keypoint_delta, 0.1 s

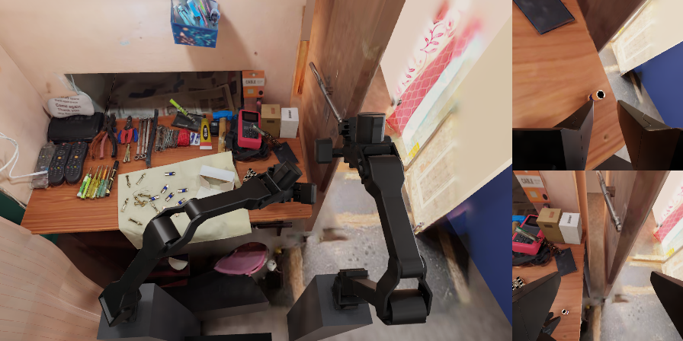R 243 682 503, -2 66 76, 100 -2 5, 86. L 133 897 471, 51 73 44, 86 -42 -30, 23. Camera 962, 1 85 52, 100 -1 0

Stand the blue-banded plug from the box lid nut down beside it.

R500500500500500500500500500 L504488511496513485487520474
